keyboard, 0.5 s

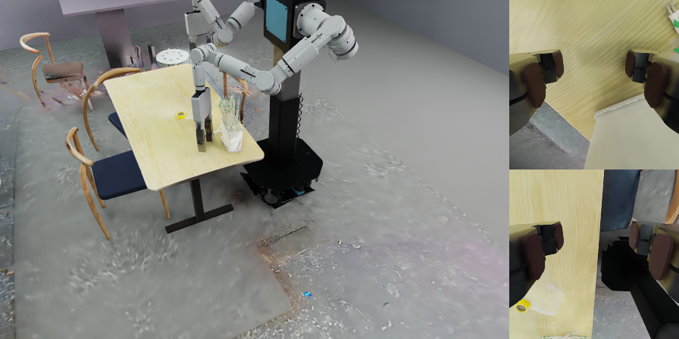R -323 1017 2156, 1 100 0, 89 -1 46, 101. L -246 1155 1456, 2 98 -19, 25 18 95, 102. Camera 1186, 0 67 74, 100 0 0

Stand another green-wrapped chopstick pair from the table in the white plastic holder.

L> a15 r1 w22 e5 j1 x1
